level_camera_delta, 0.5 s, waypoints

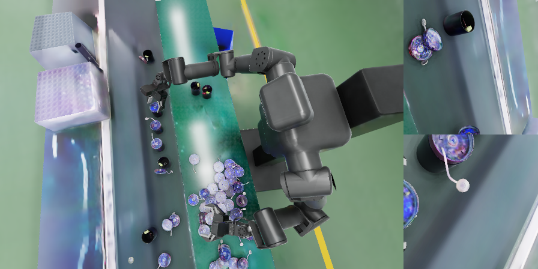R -279 989 460, -42 79 -45, -73 0 68, 77. L -3 899 -128, -82 57 11, 15 2 99, 107. Camera 1071, 0 96 28, 100 0 0

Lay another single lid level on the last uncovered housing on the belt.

R530446530500500500501
